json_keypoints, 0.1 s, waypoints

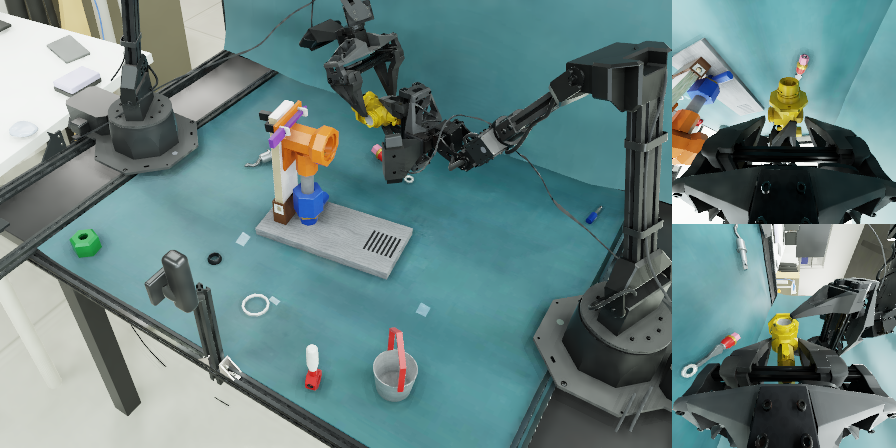R 192 30 141, 28 95 -13, 4 13 99, 40. L 191 48 164, -7 -40 -91, 98 -20 1, 68. Camera -682 -439 796, 61 40 -69, 55 -84 0
{"right": {"points": [158.2, -84.5, 156.6, 190.7, 25.7, 110.9, 193.0, 33.3, 170.3]}, "left": {"points": [199.9, 95.9, 274.0, 234.0, 39.0, 164.7, 147.8, 56.5, 164.1]}}

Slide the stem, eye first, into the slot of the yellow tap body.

{"right": {"points": [158.2, -84.1, 156.3, 191.7, 28.6, 130.5, 192.4, 31.2, 150.3]}, "left": {"points": [203.2, 100.3, 284.3, 237.6, 43.8, 174.9, 151.0, 61.5, 174.2]}}
